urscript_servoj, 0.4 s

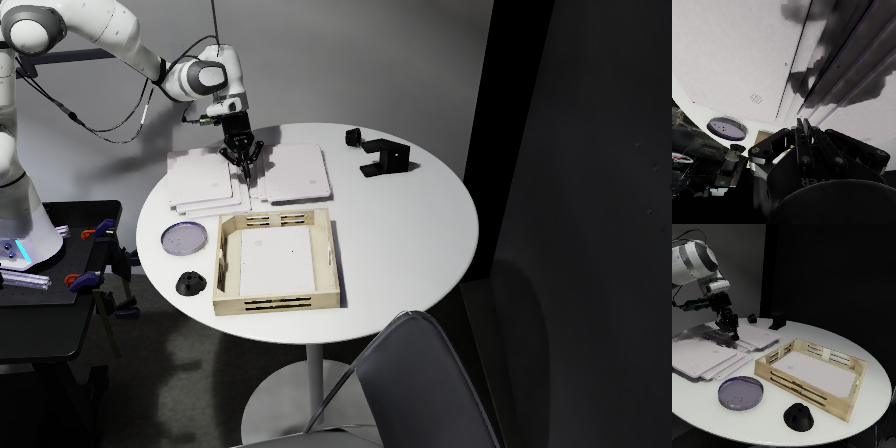R joints 20 17 2 -116 -36 127 108, 582 126 60, 16 -44 -88, 89 45 -6, 7. Camera 828 -1202 1006, 0 76 -65, 100 0 0
servoj([0.3489, 0.3016, 0.0281, -2.0202, -0.6294, 2.2134, 1.8787])
rq_move(234)

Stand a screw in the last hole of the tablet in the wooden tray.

servoj([0.2472, 0.1292, -0.0112, -2.2303, -0.4577, 2.2768, 1.8310])
rq_move(232)
